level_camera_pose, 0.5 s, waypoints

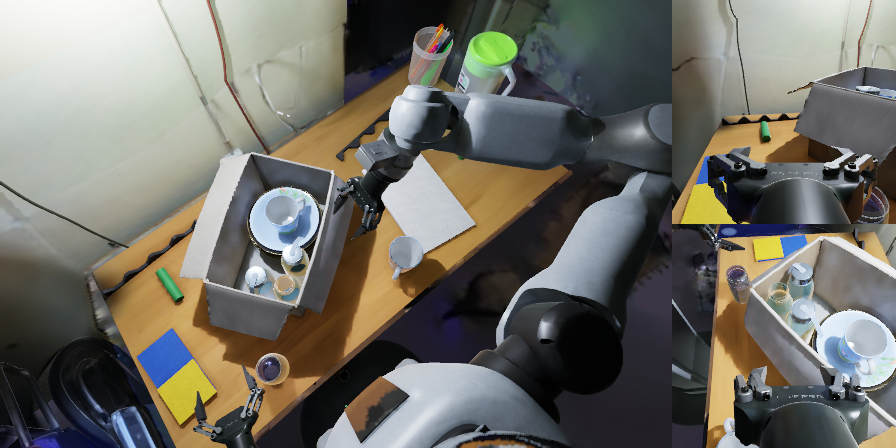R 18 709 298, -41 87 -27, -56 -1 83, 71. L -248 813 -12, -48 27 84, 87 -2 50, 102. Camera 963, 0 92 39, 100 0 0
R505677324459587473444499583071 L438703247452527584587498550102

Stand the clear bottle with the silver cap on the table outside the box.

R476685312482598491460501592070
